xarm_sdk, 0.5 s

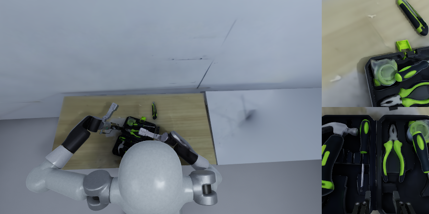R 294 55 82, 21 60 -77, 95 -33 0, 38. L 392 251 84, 22 -36 -91, -51 -84 20, 41. Camera 45 -29 1193, 41 -3 -91, -3 -100 1
right.set_servo_cartesian([293.6, 55.4, 82.0, -179.8, -39.7, 70.8])
right.set_gripper_position(471)
left.set_servo_cartesian([392.2, 251.4, 84.1, 167.4, -21.7, -26.5])
left.set_gripper_position(499)

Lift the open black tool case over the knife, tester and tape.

right.set_servo_cartesian([289.3, 65.9, 78.3, -179.6, -39.7, 70.7])
left.set_servo_cartesian([391.9, 250.6, 82.2, 167.5, -21.8, -26.6])
left.set_gripper_position(485)
